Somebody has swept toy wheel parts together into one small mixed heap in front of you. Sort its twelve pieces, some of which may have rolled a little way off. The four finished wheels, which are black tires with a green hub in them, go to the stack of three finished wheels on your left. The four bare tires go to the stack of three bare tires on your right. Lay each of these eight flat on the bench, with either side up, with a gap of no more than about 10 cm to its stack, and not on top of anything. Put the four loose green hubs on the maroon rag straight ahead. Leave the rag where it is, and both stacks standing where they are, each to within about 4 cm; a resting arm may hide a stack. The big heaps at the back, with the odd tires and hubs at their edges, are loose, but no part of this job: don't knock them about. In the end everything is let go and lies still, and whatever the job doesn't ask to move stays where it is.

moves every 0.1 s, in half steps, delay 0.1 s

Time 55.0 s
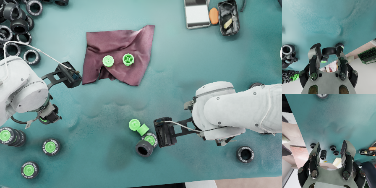C582 R533717260500600502473498596068e602618256 L431727269496599488564493424049e390625225

R416522445506444481500 L392540527497514522490
R414522447510444483500 L415566522498512520490
R408524445512444485500 L459568505497506510490
R406524442512444485500 L484556496
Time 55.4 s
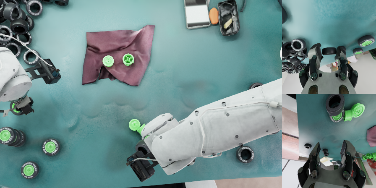C582 R516721250511599510438499578068e575623264 L412735275481597487557500418049e392626228

R410524443512450487500e344504487 L498532496498500502518
R418522448511458489500e356496476 L498514496498502502518
R455512474509478495500 L500502498500502500514e499508494
R485504492502492498500
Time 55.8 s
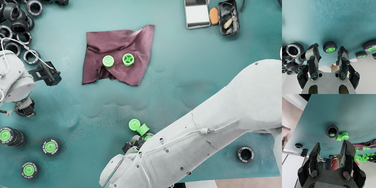C582 R500725240513597521417499555068e549625263 L410740274480597487557500418064e395629229

hold
hold
hold
hold
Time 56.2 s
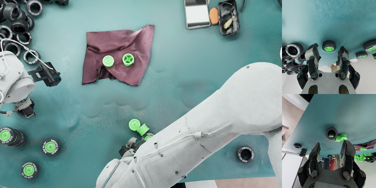C582 R499725240513597522416499554068e547625262 L410740274480597487557500418066e394629228

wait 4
R501524506 L500468500500500498500
R503546510 L500436500502500496500
R507556511 L501424508517500480500
R507556509 L505428509527500463500
R507544507 L498430502529498459500
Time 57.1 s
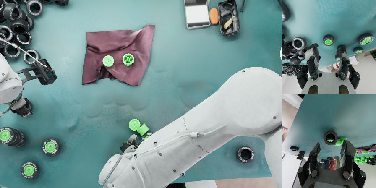C582 R499733242513597522416499554068e546629261 L412730274490599493556500417066e387623222

R507532505 L500430502529498461500
R504518500500500500467 L498458502517500478500
R502508500500500500467 L496486502505500495500
R498502498500500500478
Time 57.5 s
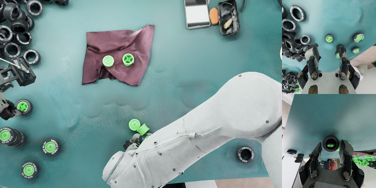C582 R500739243514597522416499554053e546632260 L411719275511599508557500418066e378616207

R498500498500500500487
R498472498500500500487
R500444498500500500488
R498426504
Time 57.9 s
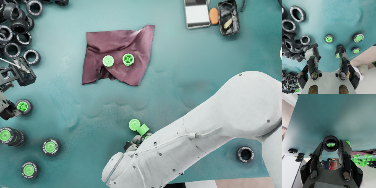C582 R500736242514597522415500553048e546630260 L411719275511599508557500418066e379616207

R499424506
R498454504
R500484504e496480503
Re494488501
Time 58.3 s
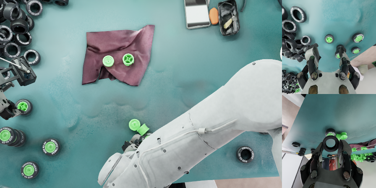C582 R500725243514597522416500554048e548623263 L411719275511599508557500418066e379616208

hold
hold
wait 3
R534500506493506505490 L537504490498514504500
R567502512487510510490 L573508481495526505500
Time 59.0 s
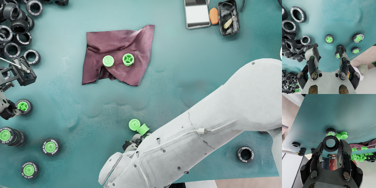C582 R501725243513597521416499554048e550621263 L412719275511599508556501417066e379616209

R606504525480516514490 L614512472495544507500
R622504525476520517490 L623514467494552513500
R634502526473524521490 L631514466494556513495
R632502524471524523490 L627514467494558513495e551548563
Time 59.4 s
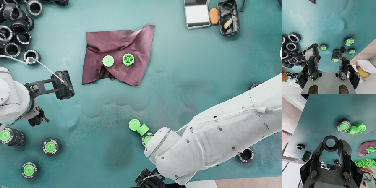C582 R520726246502600505422498563048e576616264 L433721270504600502529501404065e384620217

R634502526473526523490 L619514466496558514493e559550562
R632502528475526525490e677486399 L621514468499556512495
R630508526477526525490e653500386 L617514468500556514494
R630518528477526525490 L617514466502558514500
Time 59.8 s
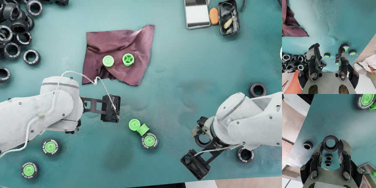C582 R545726250483597486432498573048e610611252 L456724264493600501489501401057e397629231

R606544523481522520490 L619514468502558514495
R584570520486520514490 L619514468504558515500
R544568505493510507490 L623516469506558513500
R524556499 L625516467506556513500e635504551
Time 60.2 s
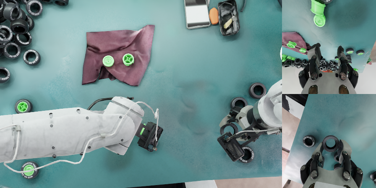C582 R563735255466592479443498582048e623614240 L480726259485598509450500413052e417635243

R502528496498498500519 L611516469507546511500e630492542
R502510498498500500519 L595512479509538509500
R500502500500500500515 L550508488505520505500
L515504494502506502500
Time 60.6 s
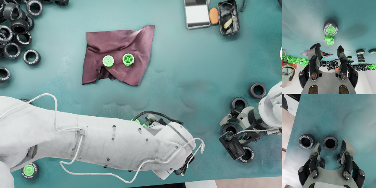C582 R564740254466591478443499582064e621617242 L501728254483597518427500432052e439636249

L494504501
L496504500
L498504498
L498504496
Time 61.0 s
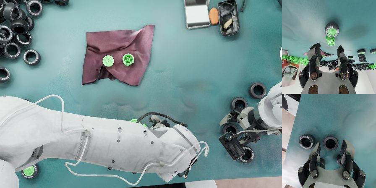C582 R564740254466591478443499582066e621617242 L501728254483597519426500433052e441636249

L498502498
hold
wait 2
R502470500 L494524503
R502442500 L489548507
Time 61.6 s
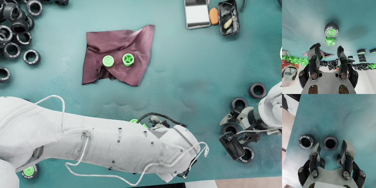C582 R564740254466591478443499582066e622617241 L501729254483597519426500433052e442636249

R500436504502522500500 L485558508e510504499
R497444506502542500500 L487556508e514500500
R498450500500548502500 L490542513
R496452503500548502500 L491532509
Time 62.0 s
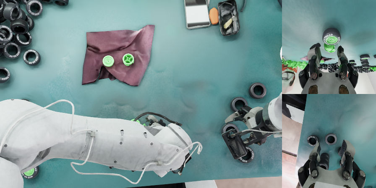C582 R565729254464592485460499591066e629612231 L499740255483597519426500433052e443638248

R498452504500548502500 L498518502498500500467
R496450503502546502500 L498508502500500500467
R496468502502528502500 L500500502500500498478
R496486502500508502500 L500498500500500500486e505488507
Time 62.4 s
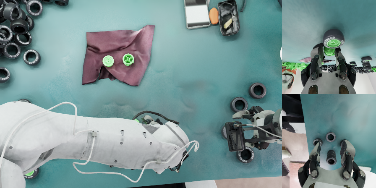C582 R565720254460592497490499600066e635612217 L498743256483597519426500433034e444639248

L500470500500500500486e500472514
L504442502500502500486
L503426504
L503424504
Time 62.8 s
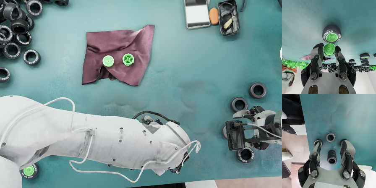C582 R564719254460592498492499600066e636612216 L498736255482597518426499433034e443635250

L502454504
L502482504e501478508
Le505486505
hold
